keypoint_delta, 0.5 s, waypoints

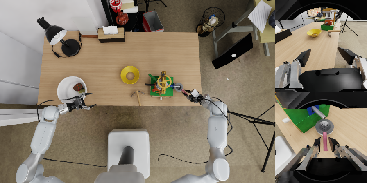R 381 1084 138, -49 74 46, 69 0 72, 29. L -322 1008 77, 85 37 37, 39 0 -92, 89. Camera 1127, 0 99 13, 100 0 0

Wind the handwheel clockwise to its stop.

R516463482489498491512498513 L500500500501500496498500504
